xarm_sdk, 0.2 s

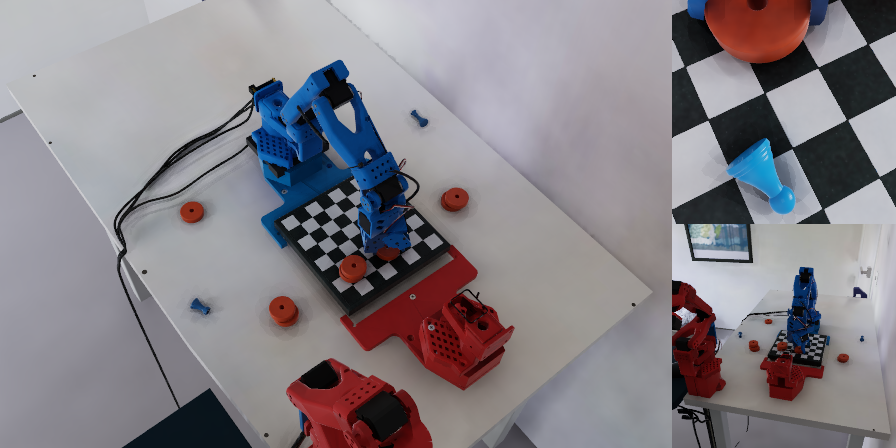R 223 3 41, 0 1 -100, -50 -86 -1, 32. Camera 630 -405 931, -45 35 -82, 60 80 1
arm.set_servo_cartesian([222.8, 3.1, 40.6, -179.4, 0.0, -30.3])
arm.set_gripper_position(320)

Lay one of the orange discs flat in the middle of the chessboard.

arm.set_gripper_position(234)
